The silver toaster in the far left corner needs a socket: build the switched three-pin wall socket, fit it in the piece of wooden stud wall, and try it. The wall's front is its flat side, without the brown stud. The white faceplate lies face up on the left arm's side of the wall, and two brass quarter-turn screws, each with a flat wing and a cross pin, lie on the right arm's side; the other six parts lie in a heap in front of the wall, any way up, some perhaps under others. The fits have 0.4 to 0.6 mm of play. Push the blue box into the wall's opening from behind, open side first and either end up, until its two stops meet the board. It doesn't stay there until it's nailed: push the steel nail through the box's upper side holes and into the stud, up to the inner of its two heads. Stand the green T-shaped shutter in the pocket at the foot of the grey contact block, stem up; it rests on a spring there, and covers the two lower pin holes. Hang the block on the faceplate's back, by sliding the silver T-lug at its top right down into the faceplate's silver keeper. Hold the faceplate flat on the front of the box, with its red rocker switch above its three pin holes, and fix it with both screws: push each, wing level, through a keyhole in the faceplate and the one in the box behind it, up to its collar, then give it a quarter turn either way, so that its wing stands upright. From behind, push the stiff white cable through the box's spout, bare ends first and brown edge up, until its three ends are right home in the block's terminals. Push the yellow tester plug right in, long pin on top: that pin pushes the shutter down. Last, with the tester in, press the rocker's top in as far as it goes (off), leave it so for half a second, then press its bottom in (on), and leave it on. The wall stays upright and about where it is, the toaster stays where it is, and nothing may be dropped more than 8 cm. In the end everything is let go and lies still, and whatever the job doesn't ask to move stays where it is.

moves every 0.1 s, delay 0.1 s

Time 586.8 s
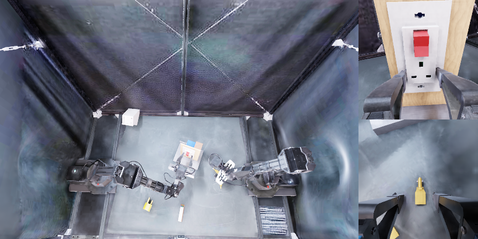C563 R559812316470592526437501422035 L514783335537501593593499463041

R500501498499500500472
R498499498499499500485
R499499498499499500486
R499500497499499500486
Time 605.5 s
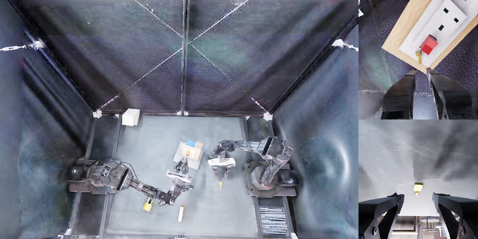C563 R564804306506578438400501492042 L510764324535500594427563527015

R499500494 L503497502
R499500495 L502497500
R499500498 L502497500
L502497500
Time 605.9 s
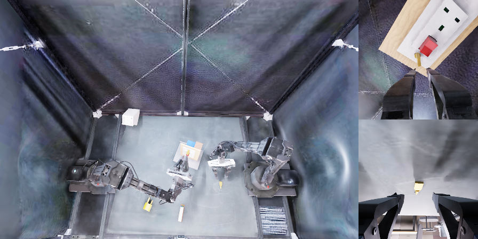C563 R564804304506578438400500491042 L510764327535501594427562526015

L502498500
L501498501
hold
hold
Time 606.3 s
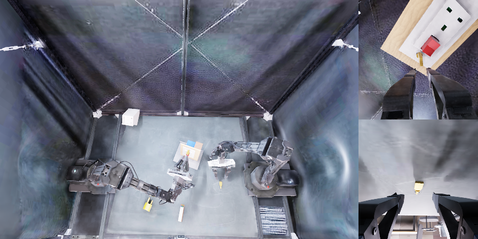C563 R563804304506578438400501491042 L511763326535501594427563527015

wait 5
L501502502
L502503503500500498500
L503504507
L503505508500499498500
L504506509
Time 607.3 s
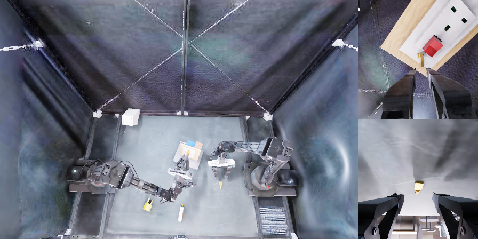C563 R563804304506578438400501491042 L511762328535500594429566526015

L504507509
L503508506
L502509504
L502509501
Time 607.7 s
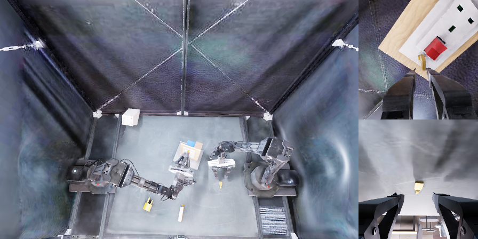C563 R563804304506578438400501491042 L512762331534500594430567525015

L502509500
L501508500
L501509499
L501509500
L500506500
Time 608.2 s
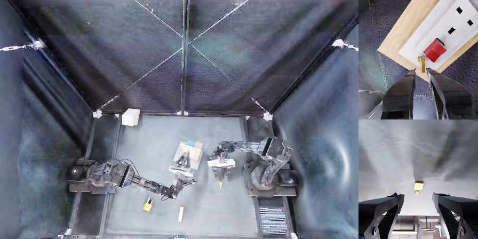C563 R563804304506578438400501491042 L512763331534500594430567525015

L500503499
hold
hold
hold
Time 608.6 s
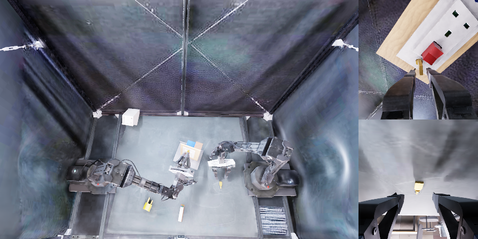C563 R563804304506578438400501491042 L512764331534500594429566526015

L500500500500500500484
L500500500500500500484
L500500500500500500495
hold
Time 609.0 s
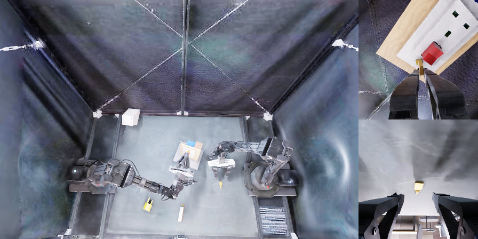C563 R563804304506578438400501491042 L512764331534500594429566526004

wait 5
L500500500501500503496
L500500500502500506496
L500500500505500513496
L500499500507500519496
L500499500509500523496
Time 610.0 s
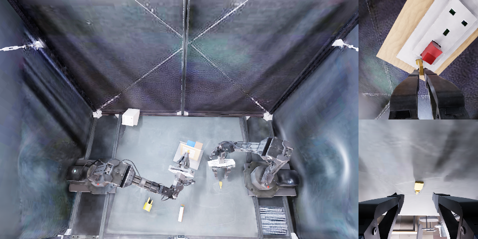C563 R563804304506578438400501491042 L512764331534500594423558528004

L500499500509500524496
L500499500509500524496
L500499500509500525496
L500499500509500524496
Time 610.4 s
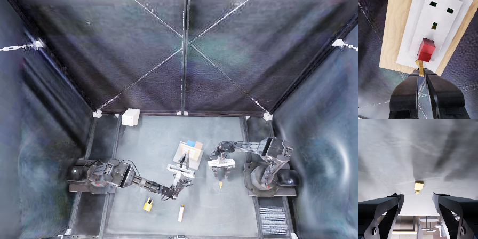C563 R563804304506578438400501491042 L513763331534499594410529532004

L500499500509500523496
L500499500506500518496
L500500500504500513496
L499500501502501508496
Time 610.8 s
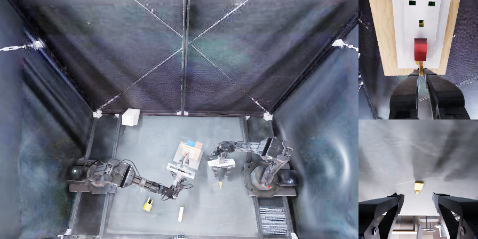C563 R563804304506578438400501491042 L513763331533499594406503534004

L499499501501500504496
hold
hold
hold
